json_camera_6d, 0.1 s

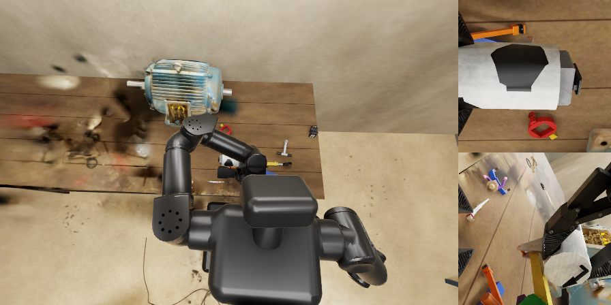R 111 193 1062, -81 -44 39, 59 -59 55, 37. L 63 45 1037, -7 -24 97, 6 -97 -23, 64. Camera 1179, 0 -29 -96
{"right": {"position": [0.111, 0.193, 1.062], "rotation": [0.009, -0.675, -0.738, 0.588, -0.594, 0.549], "gripper": 0.037}, "left": {"position": [0.063, 0.045, 1.037], "rotation": [-0.996, -0.043, -0.082, 0.061, -0.970, -0.234], "gripper": 0.064}}

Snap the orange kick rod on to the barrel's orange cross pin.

{"right": {"position": [0.104, 0.183, 1.066], "rotation": [-0.177, -0.543, -0.821, 0.567, -0.738, 0.366], "gripper": 0.037}, "left": {"position": [0.063, 0.045, 1.037], "rotation": [-0.996, -0.043, -0.082, 0.061, -0.970, -0.233], "gripper": 0.023}}
